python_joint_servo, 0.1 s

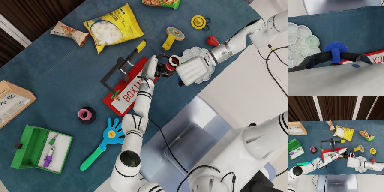R joints 54 -62 -6 -89 -125 56 -3, 316 -135 133, 2 10 -99, 13 99 11, 14, tips 2 103 114, -13 118 145, -18 69 92, -34 75 80, -51 77 69. L joints -76 -110 -12 -49 86 30 -66, 393 -147 118, -52 -83 -20, 86 -50 -13, 50, tips 0 92 125, 16 137 147, 20 69 88, 37 74 78, 53 77 69. Camera 256 158 1052, 13 -14 -98, -69 -73 1
right.servo_j([0.947, -1.077, -0.103, -1.557, -2.186, 0.977, -0.046])
right.gripper.move(0.014)
right.move_thumb(0.002, 0.103, 0.114)
right.move_index(-0.013, 0.118, 0.145)
right.move_middle(-0.018, 0.069, 0.092)
right.move_ring(-0.034, 0.075, 0.080)
right.move_little(-0.051, 0.077, 0.069)
left.servo_j([-1.328, -1.923, -0.210, -0.864, 1.500, 0.521, -1.152])
left.gripper.move(0.050)
left.move_thumb(0.000, 0.092, 0.125)
left.move_index(0.016, 0.137, 0.147)
left.move_middle(0.020, 0.069, 0.088)
left.move_ring(0.037, 0.074, 0.078)
left.move_little(0.053, 0.077, 0.069)

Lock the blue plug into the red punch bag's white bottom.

right.servo_j([0.947, -0.996, -0.109, -1.480, -2.210, 1.130, 0.077])
right.gripper.move(0.000)
left.gripper.move(0.000)
left.move_index(0.016, 0.136, 0.147)
